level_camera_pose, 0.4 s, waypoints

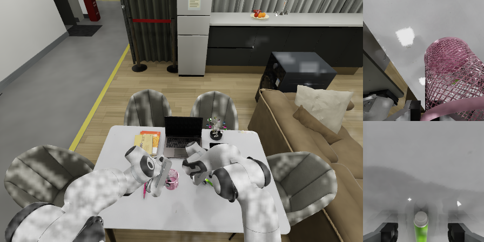R 170 1116 555, 41 81 -41, 70 1 72, 51. L -71 910 433, 59 78 -18, 29 0 96, 8. Camera 1135, 0 71 70, 100 0 0
R542779389541581459570501572051 L482727358559578482529500596008

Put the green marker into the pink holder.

R542781389541581459570501572054 L482727358559578482529500596000
